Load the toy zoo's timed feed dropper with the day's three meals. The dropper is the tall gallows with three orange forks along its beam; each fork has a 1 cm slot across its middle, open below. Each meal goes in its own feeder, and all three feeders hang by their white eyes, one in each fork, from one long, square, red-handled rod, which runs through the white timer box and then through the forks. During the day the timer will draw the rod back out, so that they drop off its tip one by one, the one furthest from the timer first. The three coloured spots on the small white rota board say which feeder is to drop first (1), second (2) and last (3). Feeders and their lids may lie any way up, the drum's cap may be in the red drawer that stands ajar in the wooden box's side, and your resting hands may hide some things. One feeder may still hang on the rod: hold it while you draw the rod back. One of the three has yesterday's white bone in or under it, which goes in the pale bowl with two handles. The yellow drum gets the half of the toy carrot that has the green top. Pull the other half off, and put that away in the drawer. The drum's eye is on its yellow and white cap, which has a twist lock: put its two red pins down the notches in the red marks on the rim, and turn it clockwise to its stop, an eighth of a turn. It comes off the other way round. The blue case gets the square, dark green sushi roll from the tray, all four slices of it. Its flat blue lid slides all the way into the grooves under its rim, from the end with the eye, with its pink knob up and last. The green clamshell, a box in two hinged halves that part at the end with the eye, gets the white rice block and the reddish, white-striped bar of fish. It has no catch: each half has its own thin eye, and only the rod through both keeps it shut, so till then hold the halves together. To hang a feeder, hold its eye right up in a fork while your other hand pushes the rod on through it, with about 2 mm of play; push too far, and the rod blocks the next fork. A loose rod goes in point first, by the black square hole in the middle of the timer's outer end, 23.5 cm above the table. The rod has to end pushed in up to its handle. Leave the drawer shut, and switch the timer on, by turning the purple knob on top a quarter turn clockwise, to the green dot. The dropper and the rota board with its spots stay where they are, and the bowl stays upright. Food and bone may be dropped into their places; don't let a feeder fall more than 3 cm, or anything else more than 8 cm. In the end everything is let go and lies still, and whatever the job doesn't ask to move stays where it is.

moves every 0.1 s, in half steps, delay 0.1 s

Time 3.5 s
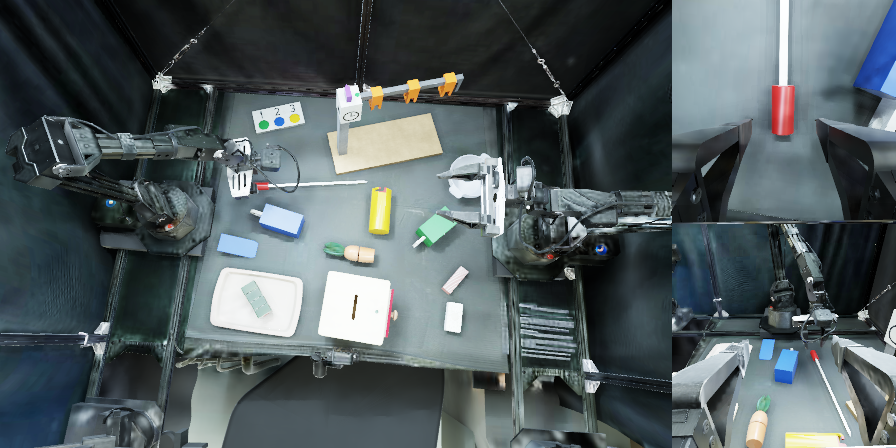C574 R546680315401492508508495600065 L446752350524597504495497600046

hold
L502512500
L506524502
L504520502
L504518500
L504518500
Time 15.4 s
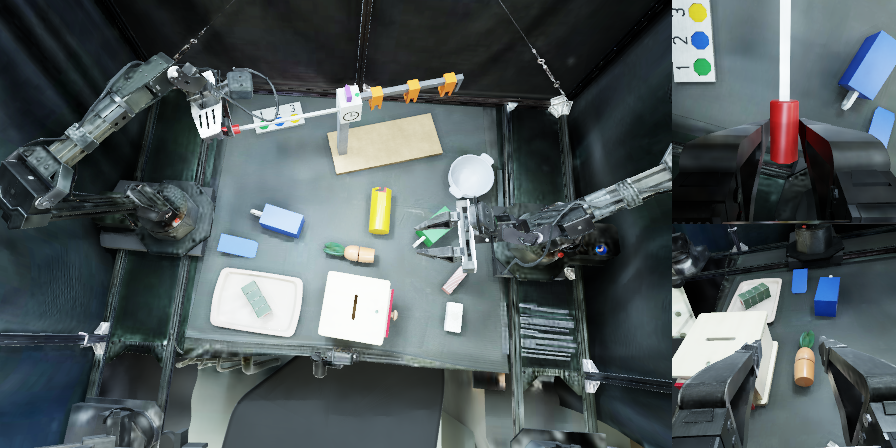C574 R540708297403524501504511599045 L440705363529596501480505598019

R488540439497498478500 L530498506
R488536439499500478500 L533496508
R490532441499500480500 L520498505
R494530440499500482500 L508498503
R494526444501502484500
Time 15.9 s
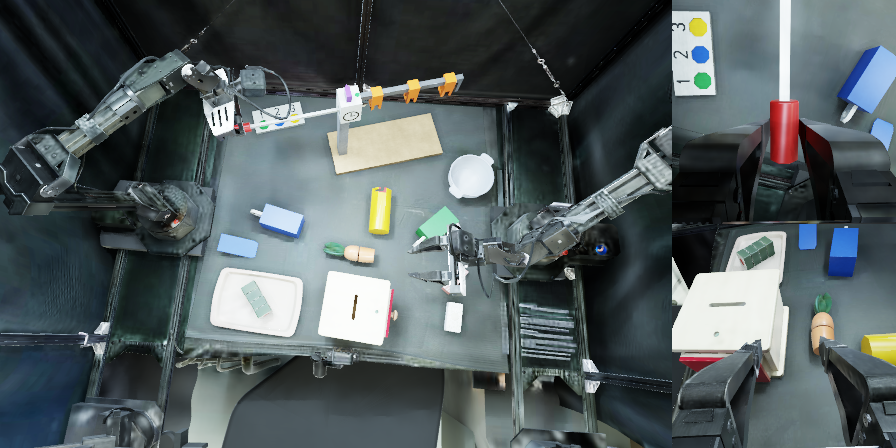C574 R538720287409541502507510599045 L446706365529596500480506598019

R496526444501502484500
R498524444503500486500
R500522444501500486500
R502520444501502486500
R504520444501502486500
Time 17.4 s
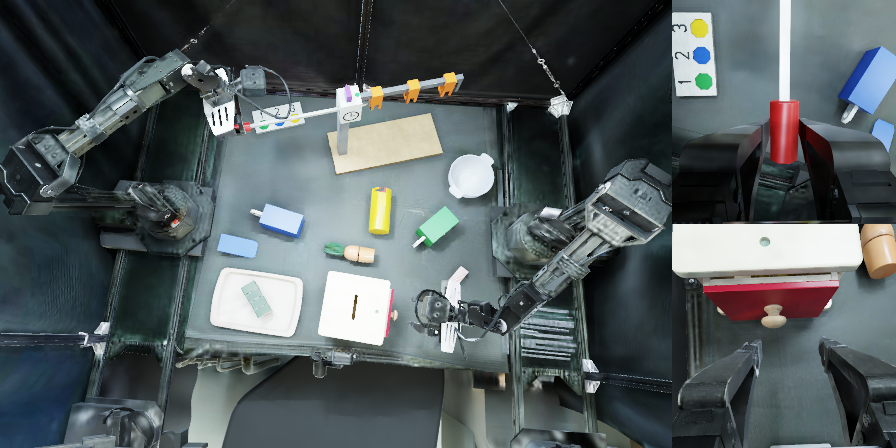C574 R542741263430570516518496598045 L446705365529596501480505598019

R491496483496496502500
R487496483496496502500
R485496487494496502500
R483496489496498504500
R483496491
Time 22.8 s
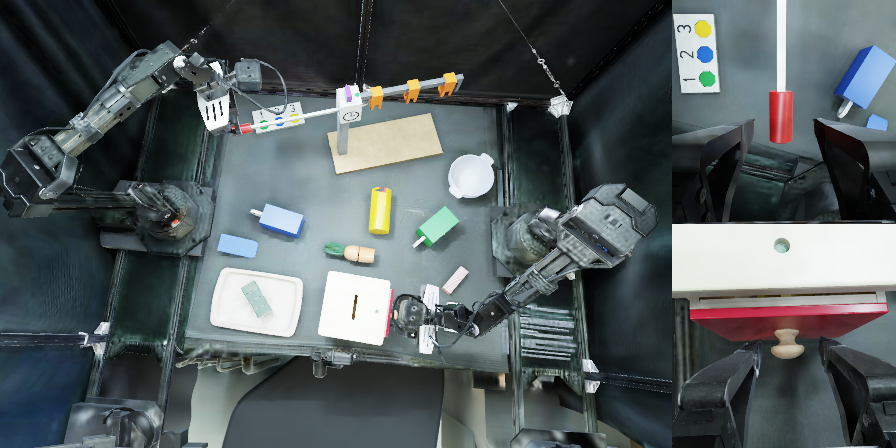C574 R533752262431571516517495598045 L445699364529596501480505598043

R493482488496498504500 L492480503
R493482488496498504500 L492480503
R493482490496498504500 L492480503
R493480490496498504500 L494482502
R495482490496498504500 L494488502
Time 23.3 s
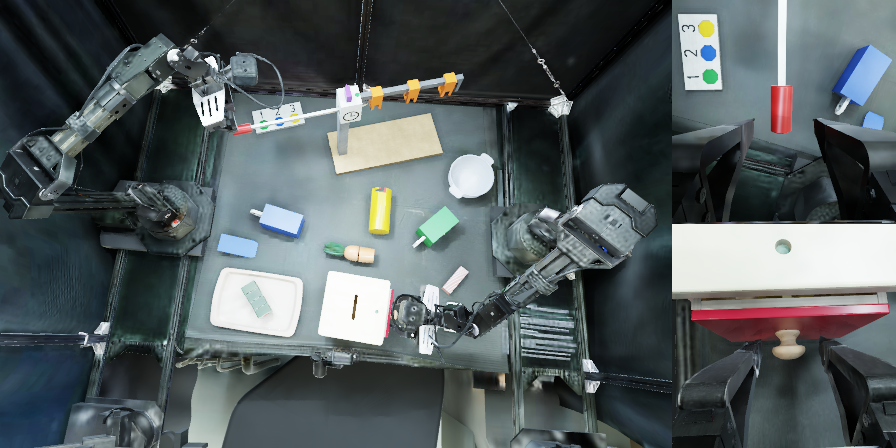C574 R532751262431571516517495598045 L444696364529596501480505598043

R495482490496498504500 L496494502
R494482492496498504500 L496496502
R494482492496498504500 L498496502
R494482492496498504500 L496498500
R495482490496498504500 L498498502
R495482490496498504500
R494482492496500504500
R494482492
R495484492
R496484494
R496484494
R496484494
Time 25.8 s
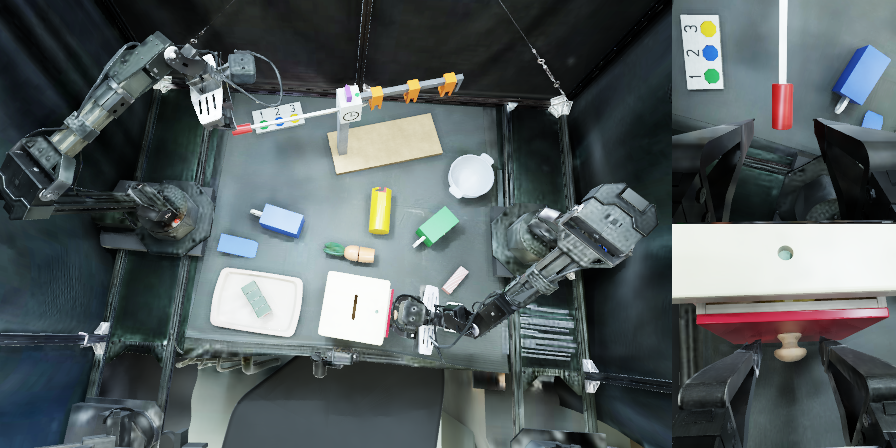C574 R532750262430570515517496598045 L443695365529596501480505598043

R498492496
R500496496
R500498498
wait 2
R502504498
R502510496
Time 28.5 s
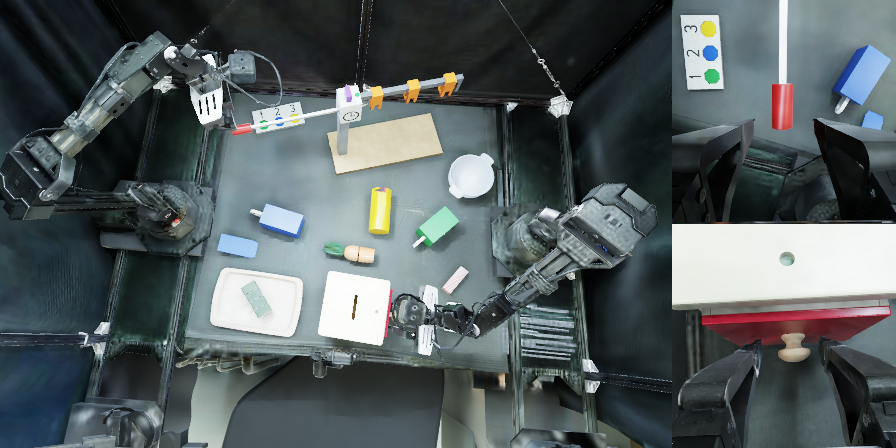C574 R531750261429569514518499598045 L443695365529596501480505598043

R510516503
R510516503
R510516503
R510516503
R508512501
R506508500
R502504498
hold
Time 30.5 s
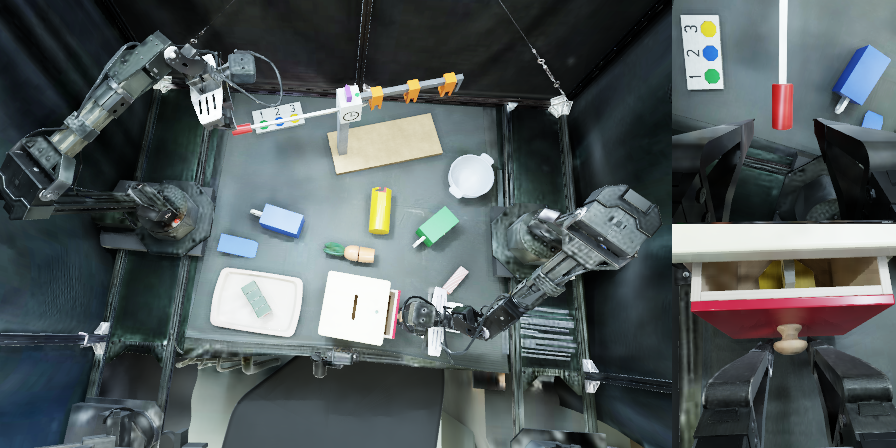C574 R538752260430569515518497598025 L443695365529596501480505598043

R534498494
R534498494
R536498492
R526498494
R522498495
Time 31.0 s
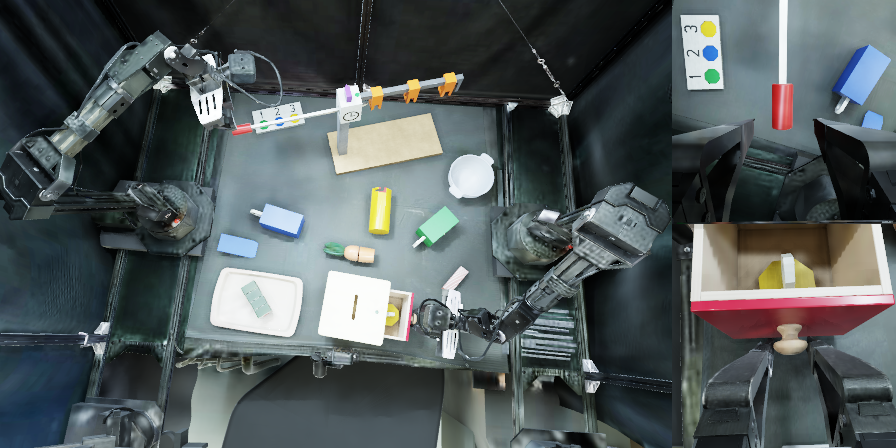C574 R545752259430569515518497598025 L443695365529596501480505598043

R520498495
R522498495
R522498495
R522498497
R520498495
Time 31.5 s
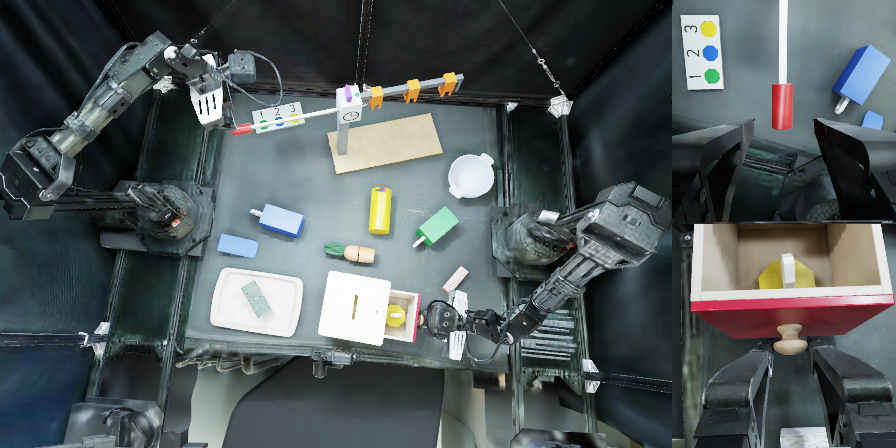C574 R549752258430569515518497598025 L443695365529596501480505598043

R514498497
R510498497
R506498498
R504498498
R504498498
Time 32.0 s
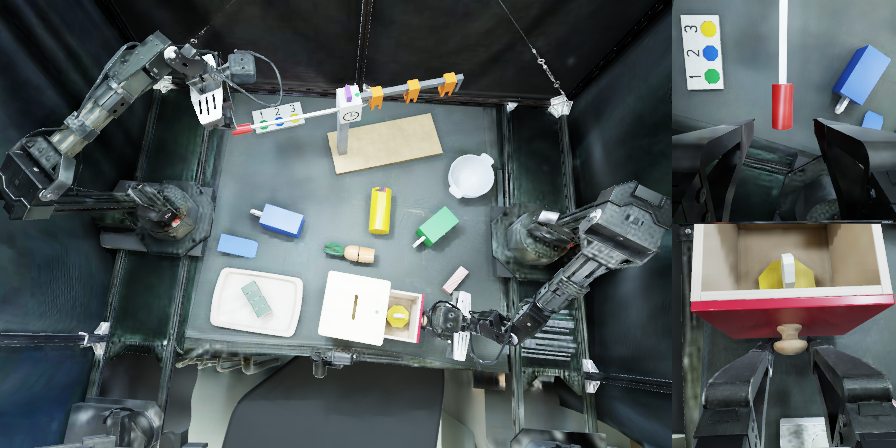C574 R551752258430570515518497598025 L443695365529596501480505598043

R504498498
R504498498
R504498498
R502498498
R502498498
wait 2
R500498500500498500514
R500498500498498500511
R500498500500500500509
R496496502
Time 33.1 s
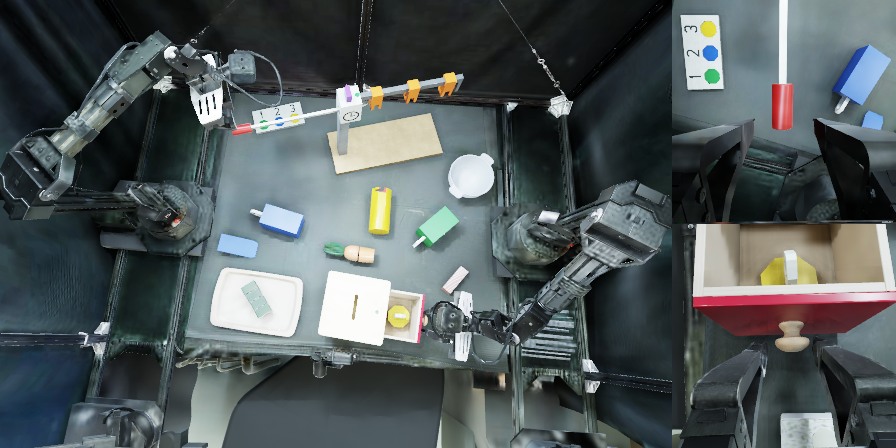C574 R552753258430570514517497599035 L443695365529596501480505598043

R496496500
R494496500
R508482499
R522468497
R532458492
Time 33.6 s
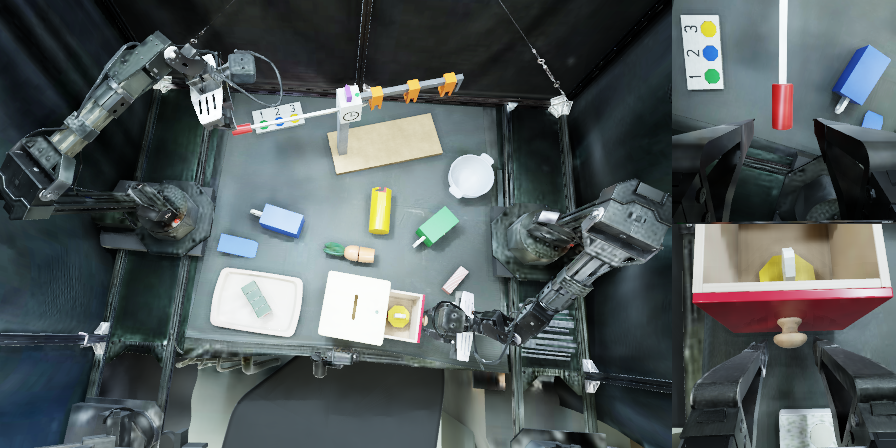C574 R553751257430570514517497599035 L443695365529596501480505598043

R536458496498500502500
R533468484488490503500
R530478472478482503500
R513486457468478502500
R499488450464478502500
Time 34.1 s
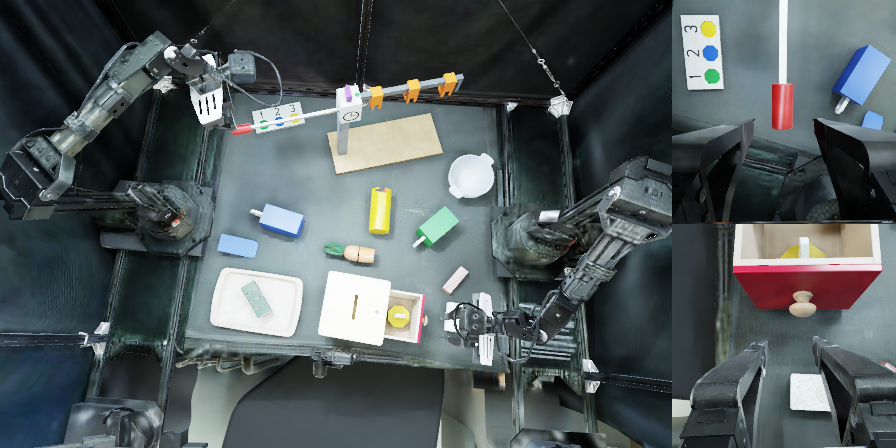C574 R561744252428570502509507599035 L443695365529596501480505598043

R484486445464478500500
R474486446464478496500
R466480446464480494500
R464476444463480492500
R456464445465478488500
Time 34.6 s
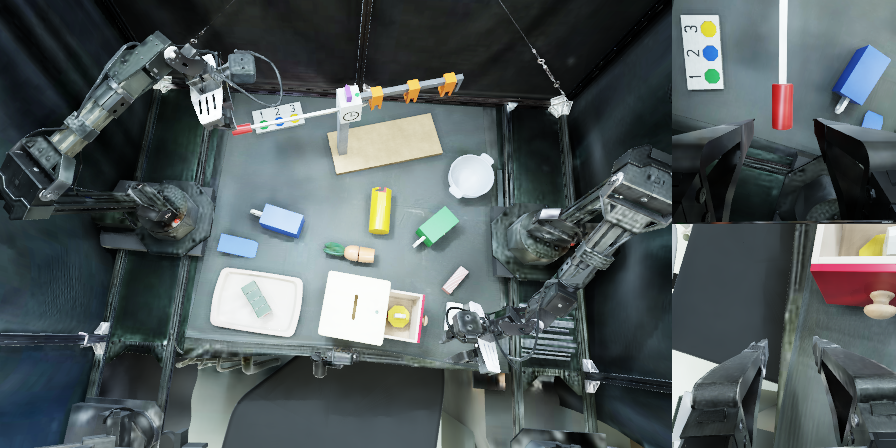C574 R559741239433568469493536593035 L443695365529596501480505598043

R448456445467476486500
R439452460473480486500
R438456472483482485500
R437464490491484485500
R438468504497488484500
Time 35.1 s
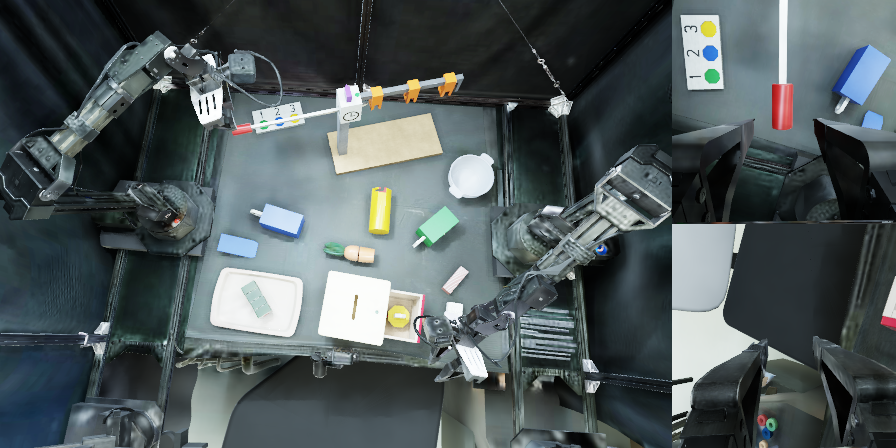C574 R551733229449566444485557581035 L443695365529596501480505598043

R439474520505488486500
R440478528509490485500
R442484540513494483500
R445486548517496483500
R448488557521498483500
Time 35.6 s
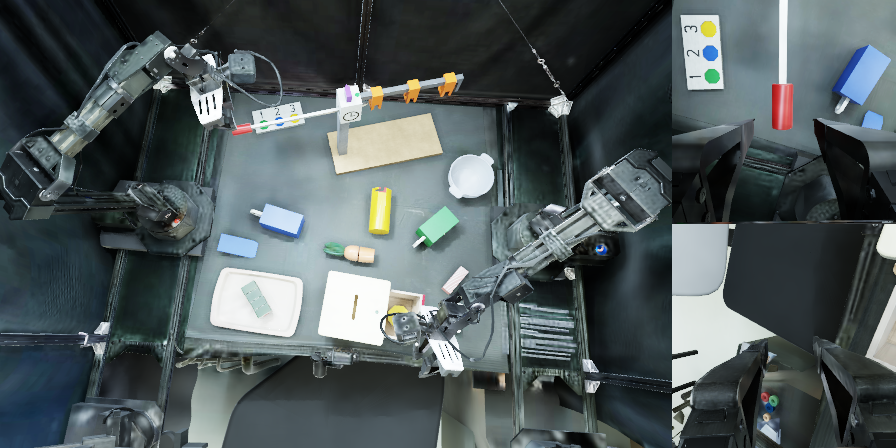C574 R542729233465575444486555582035 L443695365529596501480505598043

R450490563525500482500
R454492571529504480500
R461492575533506478500
R469492574535508478500
R475494574537508480500
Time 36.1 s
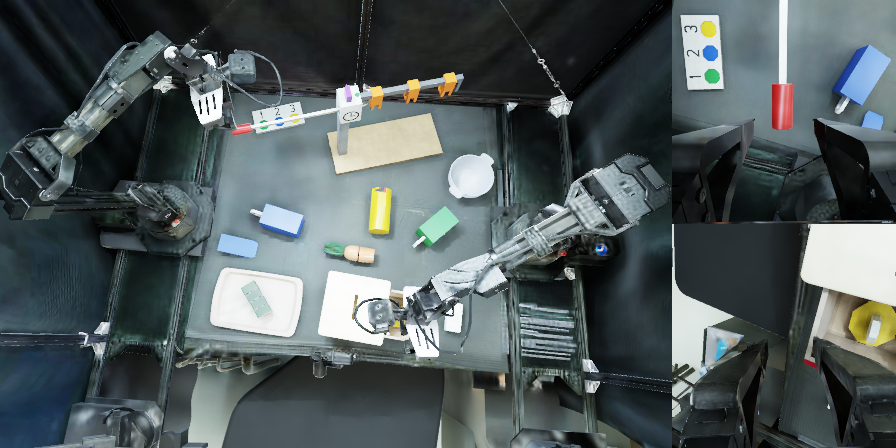C574 R536729246480590461494538592035 L443694365529596501480505598043

R482496567539508479500
R488496561539508481500
R489494541523506488500
R496496530523506490500
R504500526527506490500
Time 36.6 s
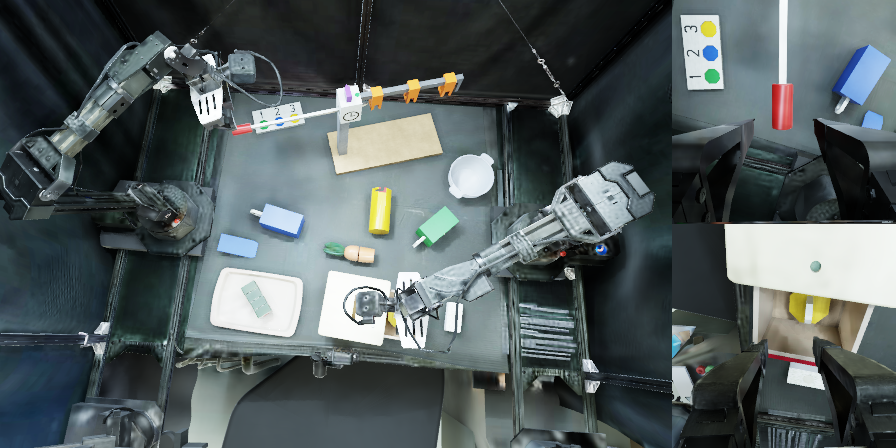C574 R536729258493599487502513599035 L443694365529596501480505598043

R503498518524504492500
R499504508514502495500
R492508503
R490510503
R490512501502502502500
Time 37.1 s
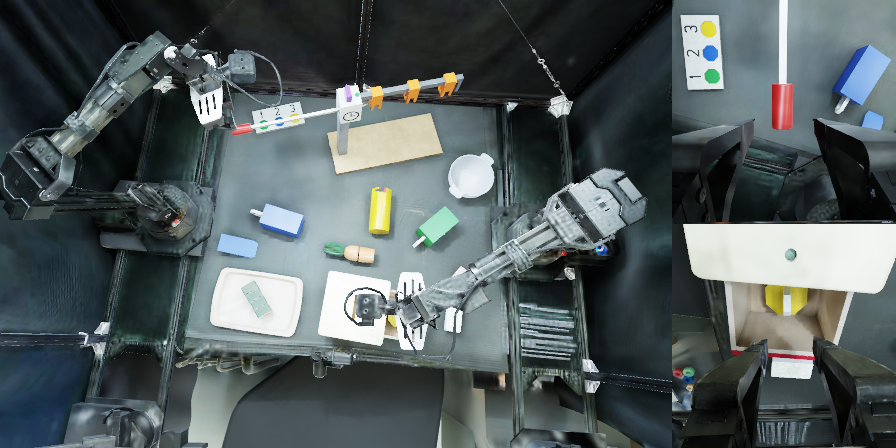C574 R538731261499600500504500600035 L443694365529596501480505598043

R494516502
R498518502
R496512502
R494506502
R494502502
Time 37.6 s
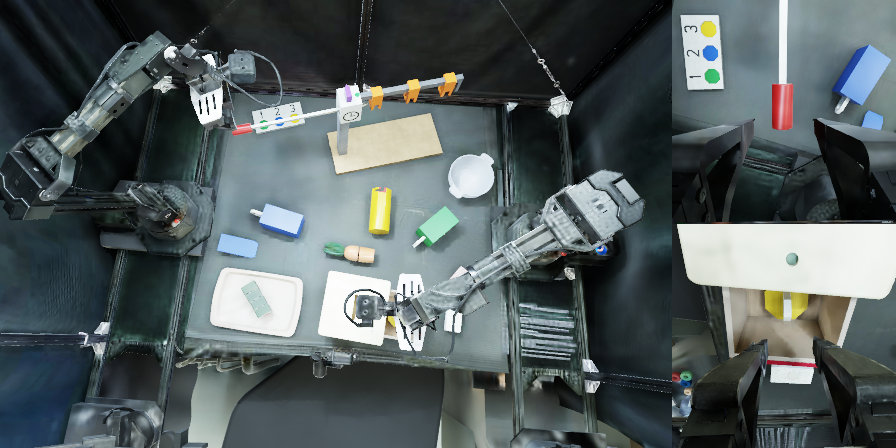C574 R538733261499600501504499600035 L443694365529596501480505598043

R496502502
R494502502
R494502502
R494502502
R494502502
R494502502
R494502502
R496500502
R496500502
R496500502
R496498502
R496512502500502500493
R496528502500502500493
R498538504502502500495
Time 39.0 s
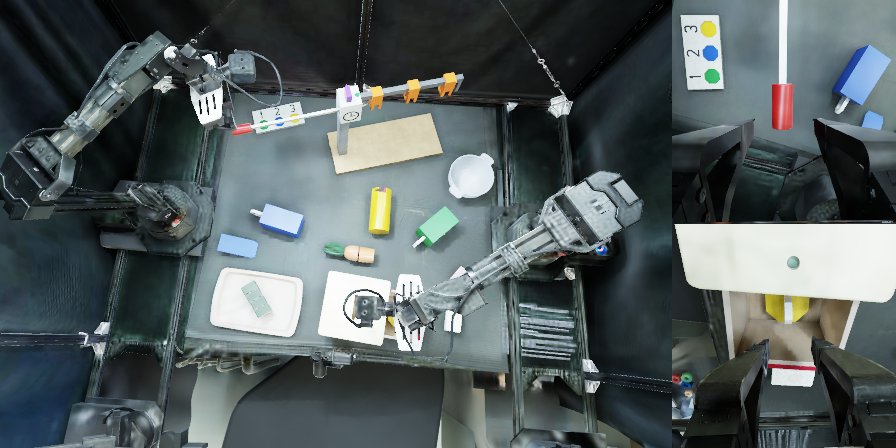C574 R538735261498600501505500600031 L443694365529596501480505598043

R498540504
R498542504
R500542502
R500528502
R500524502
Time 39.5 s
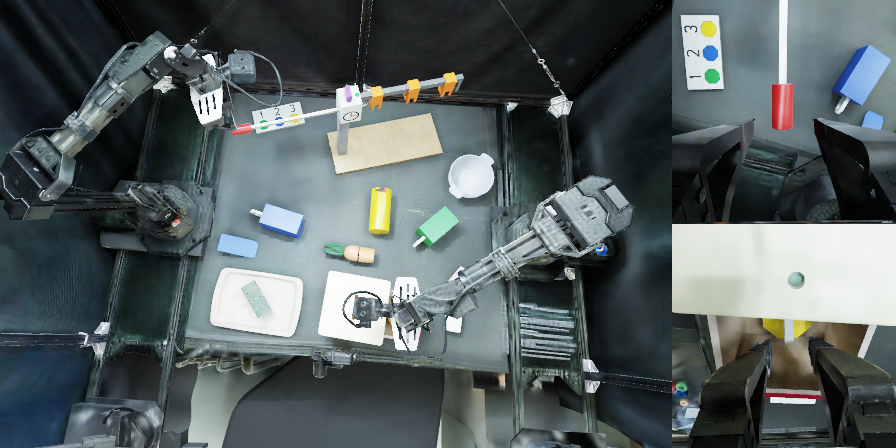C574 R538743261498600501505499600028 L443694365529596501480505598043

R500524502
R500526502
R498516502
R500514502
R500514502498500498500
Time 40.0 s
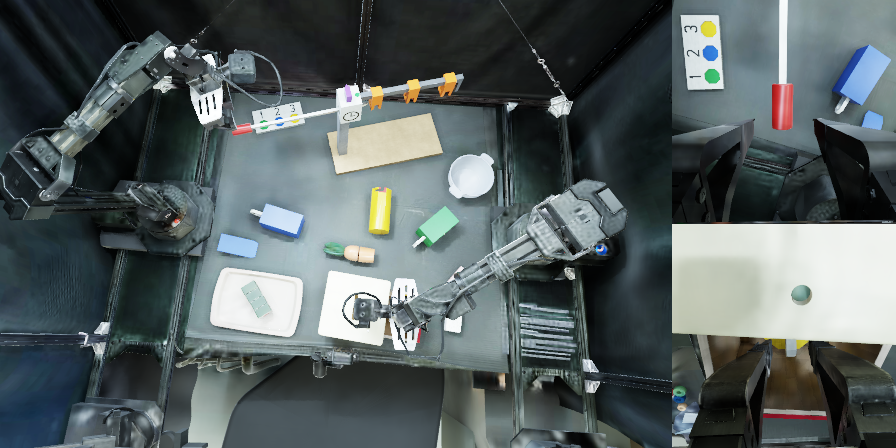C574 R538748261498600501505499600028 L443694365529596501480505598043

R500516502
R498516504
R500518506
R498512506
R498506506
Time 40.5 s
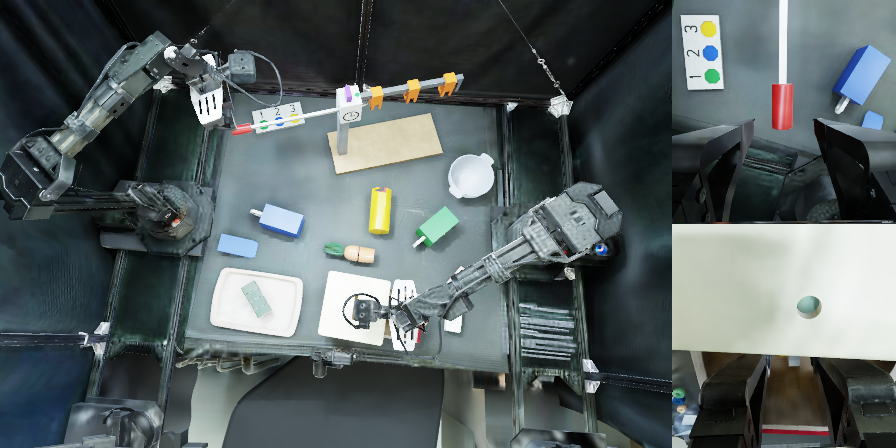C574 R538751260499600501505499600028 L443694365529596501480505598043

R498502506
R498500504
R498500506
R498500506
R498500506
R498500506
R498498504
R498498504
R498498502
R498498502
R498498502
R498498502500500500472
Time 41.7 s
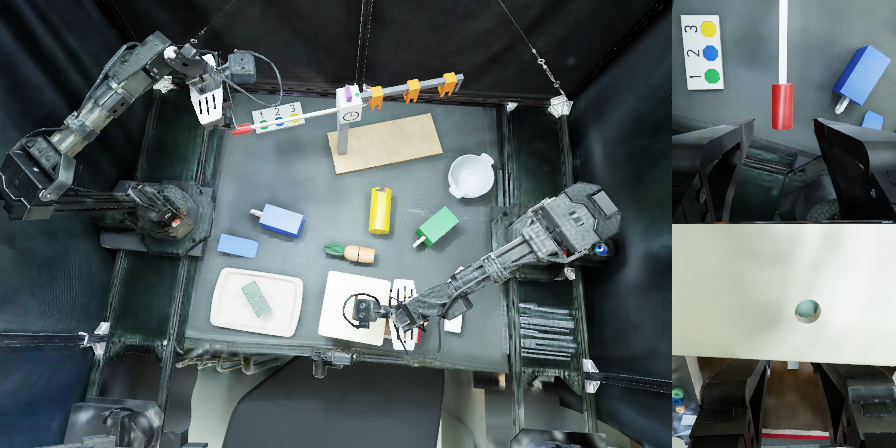C574 R538752260499600501505499600028 L443694365529596501480505598043

R498498502500500500472
R498498502500500500485
R498498502500502500493
R498498502500502500493
R498498502500500502493
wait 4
R498482502 L525498484506512494517
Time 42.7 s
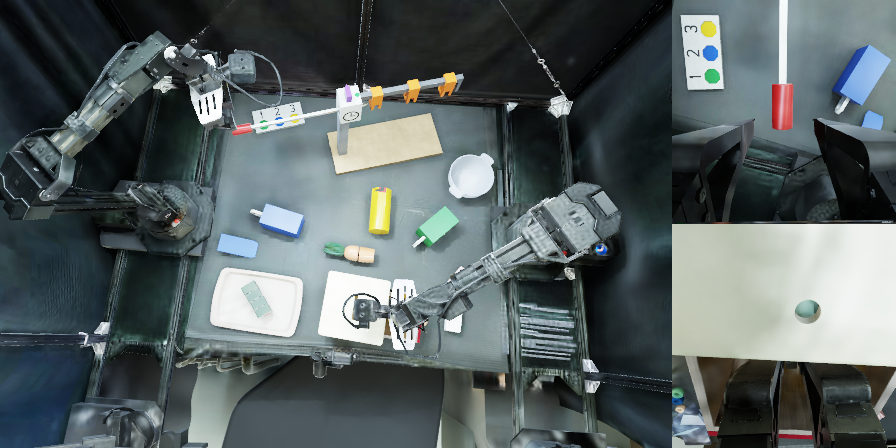C574 R538752260499600501504499600008 L443694365529596501480505598043

R498462500 L552496469507524486517
R498462500 L548498469507522488510
R492452495 L550512465503524488500
R490446495 L556522460503526486500
R492450495 L550524463501524490500
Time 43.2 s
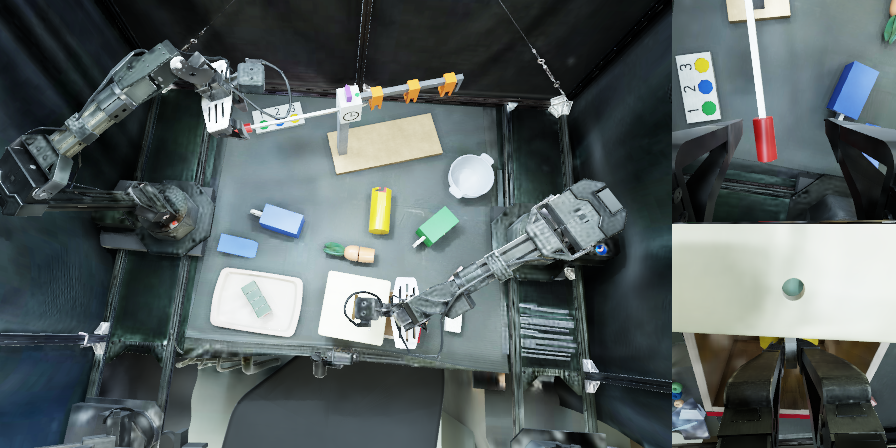C574 R539748262501600502504498600008 L452694360538593501493501600060

R492446493 L549530459501524490500
R492442493 L551540459499524492500
R492450493 L542536465500518494500
R492452493 L540542463500518494500
R492450493 L541552459498520494500
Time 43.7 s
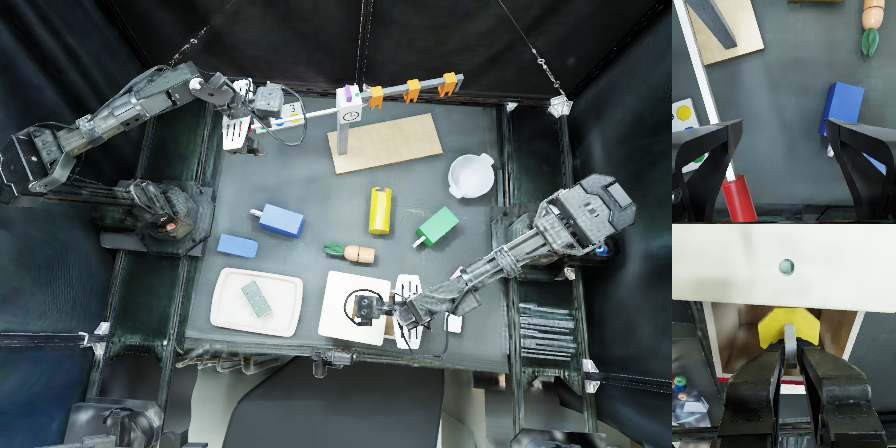C574 R539740262501600502505498600008 L463699353545589496510499600060

R492448493 L545554455498522494500
R491448491 L543560453498520494500
R494448492 L541564451498518494500
R493446490 L539568447496518494500
R494458492 L524548462496512498500
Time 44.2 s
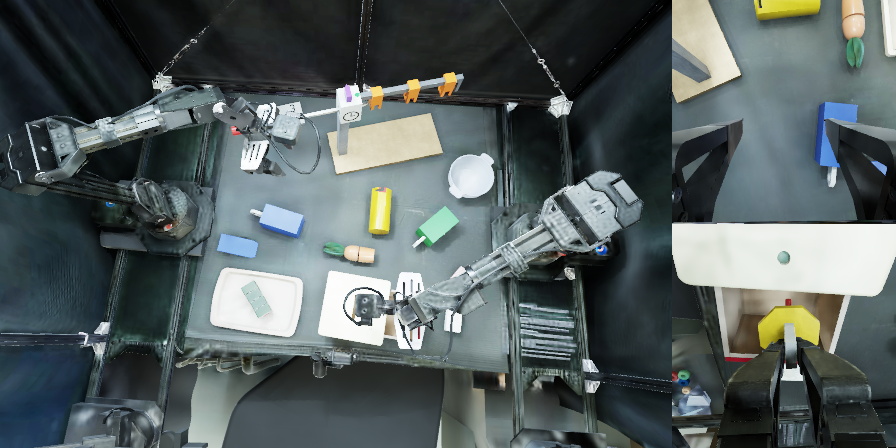C574 R539732262501600503505497600008 L473709344550586489524498597060

R494460492 L520548465496510498500
R492456495 L523558458496510496500
R490448495 L529568448496514496500
R490460495 L518548463498510498500
R478468499498502502493 L514552461498508496500
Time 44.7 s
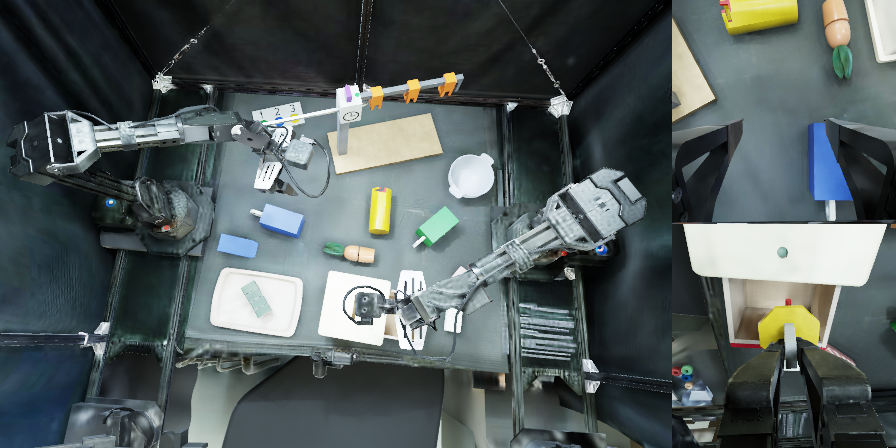C574 R538726262501600503505497600008 L480720336552584483532499595060

R464474506 L515560457498506494500
R457480511500504502493 L521570447498508494500
R468488506 L512550461498506498500
R470492504 L510548461500502496500
R468494504502500500493 L511558457502500494500
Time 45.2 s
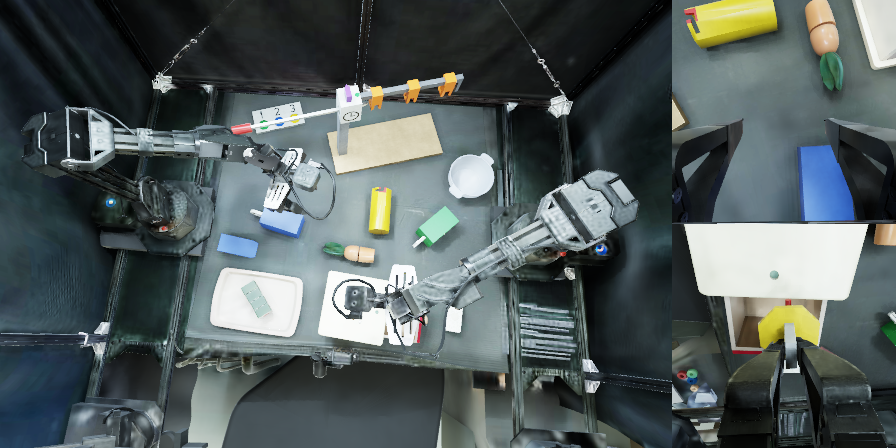C574 R532722264500600503508497600008 L484730329555581480536498593060

R462496506502500498493 L517568445501502492500
R472496506 L507550459
R472494506502498498493 L506550462504494496500
R468494504 L511556457509490491500
R466496504502496498493 L513560449513490489500
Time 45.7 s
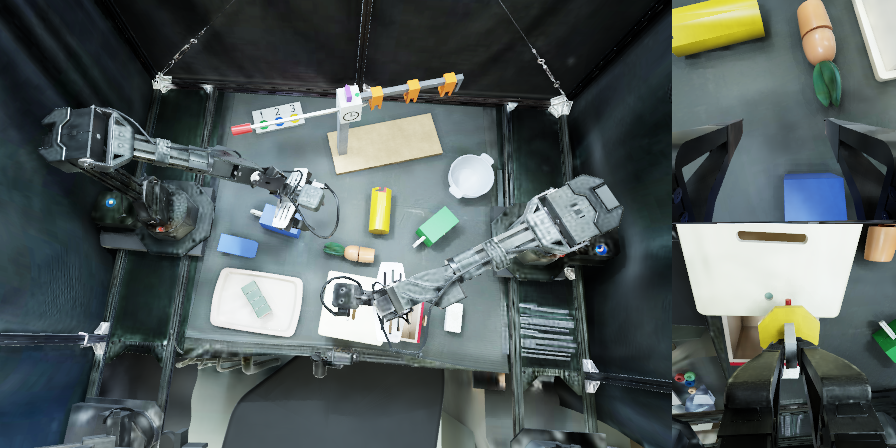C574 R527722266502600505507495600008 L489740321561577483534494594060

R458494509502496498493 L505552448519484489500
R452494509502494496493 L499544452523474490500
R441492514498496498493 L488524441526474494500
R437490516496496500493 L478510437522472499500
R454492509 L483502457510478499500
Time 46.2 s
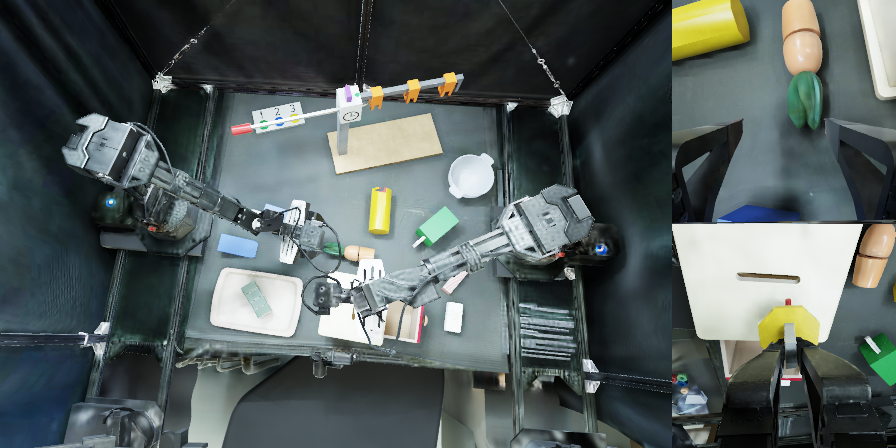C574 R518723269505600506503494600008 L491748308568573504520475595060

R458490509496500504493 L497506478504488500500
R458488507494500506493 L508512499502494500500
R458488507494500506493 L512514497
R463490510494502506493 L510512497
R468490508494502506493 L508508497
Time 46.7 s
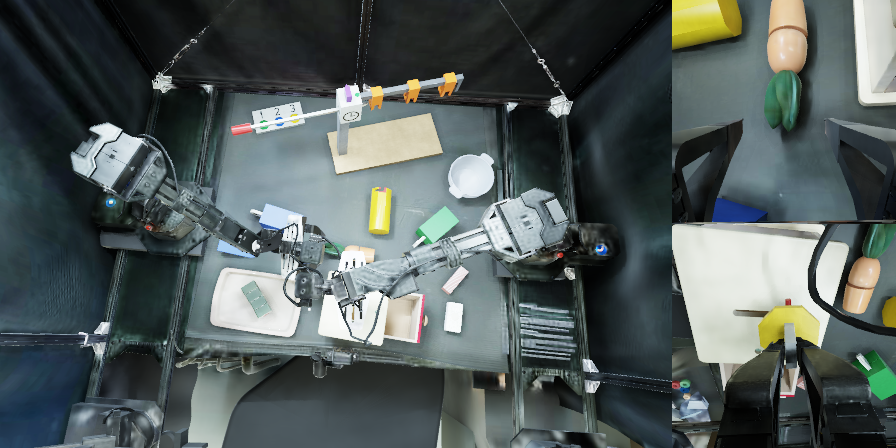C574 R509722272503600504503496600008 L491750304568573512513472595060

R480490501496500504493 L506502500
R484494499
R486498499496500504493
R486502499496500504493
R482504501496500506493
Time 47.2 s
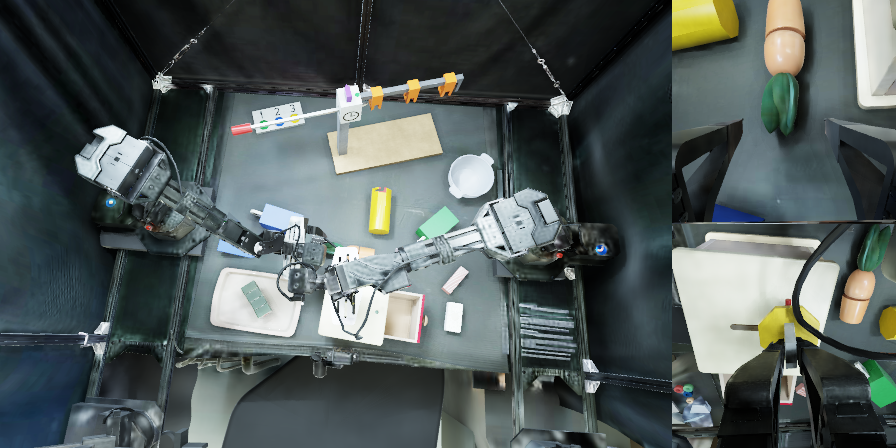C574 R506723274502600503504497600008 L492751303568573512513472595060

R484506501
R490504501
R494500498
R496496496
R498496496
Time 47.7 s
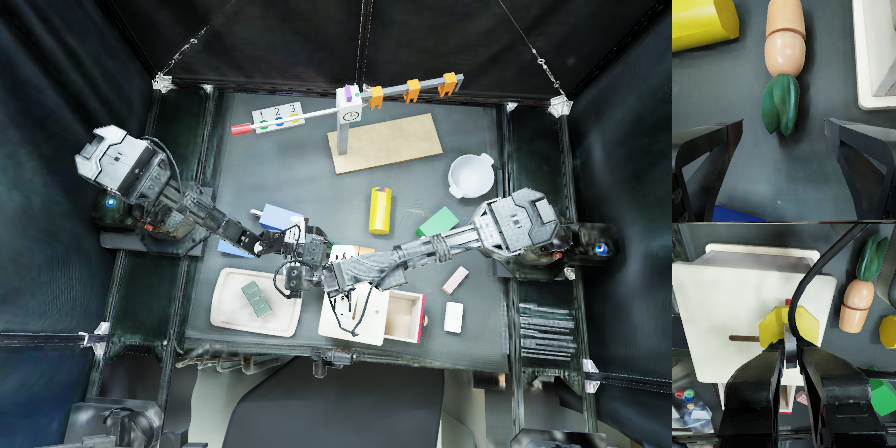C574 R504724274500600502505498600008 L492751303568572512513472595060

R498494496
R498494496
R498494496
R498494496
R498494496
R498494496
R498494496
R498494498
R498496498
R498496498
R498496498
R498502498
R500508498498500502493
R500514498
R504516500
R506516502498500500493
R506514502
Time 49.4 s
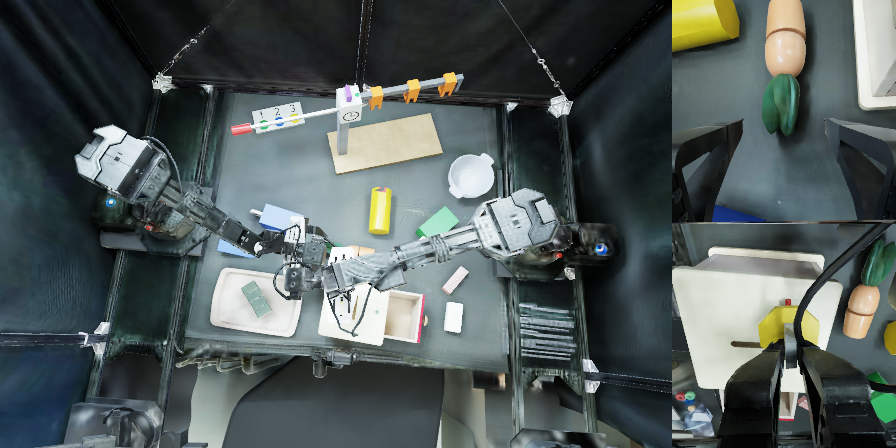C574 R504727274499600501504499600008 L492751303568572512513472595060

R504508502
hold
R504500502
R504500502
R504500502
R504500502
R504498502
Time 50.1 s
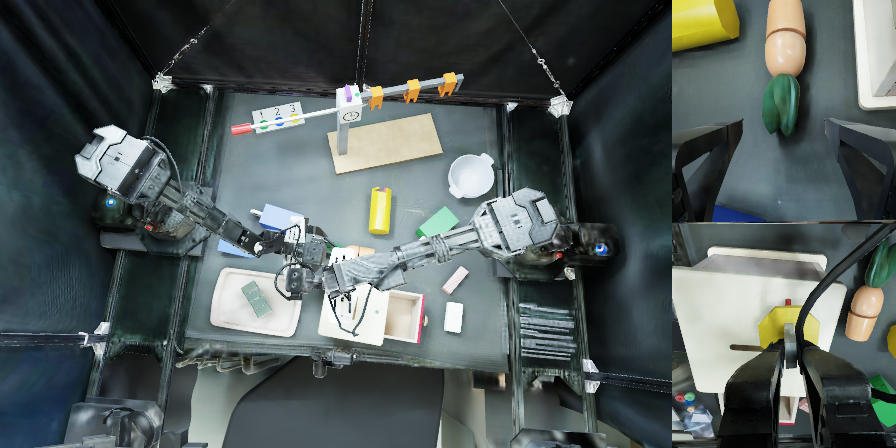C574 R504728274499600500504500600008 L492751303568572512513472595060

hold
R504500502
R504500502
R504500502
hold
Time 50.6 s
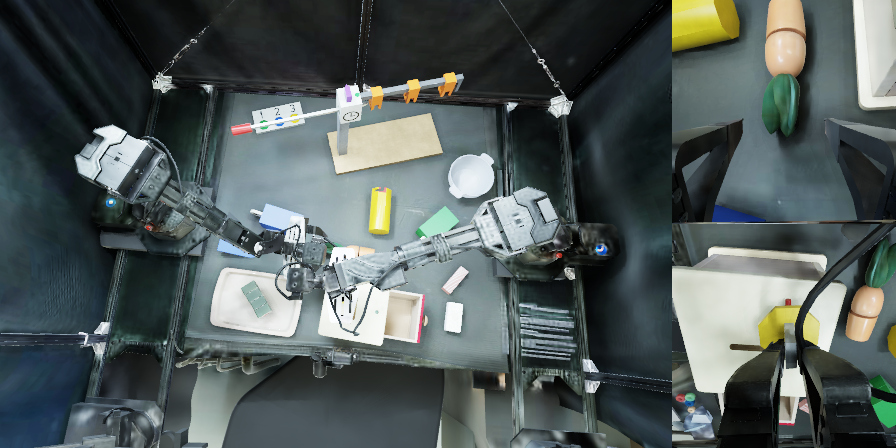C574 R504728274498600500504500600008 L492751303568572512513472595060

hold
R502500502500500498540
R502500502500500498540
R500498500500500500540
R500498500500500500521
R500500500500500500507
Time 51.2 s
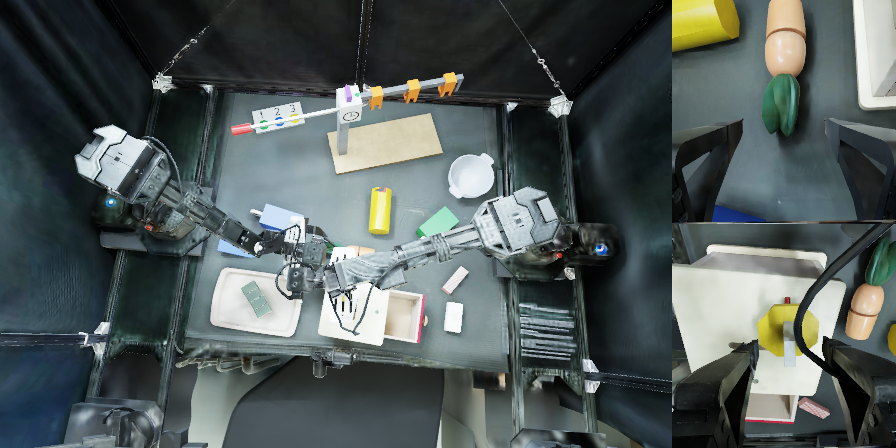C574 R504728274499600500504500600053 L492751303568572512513472595060

hold
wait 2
R498482502
R498464502
R496446500
R494440500
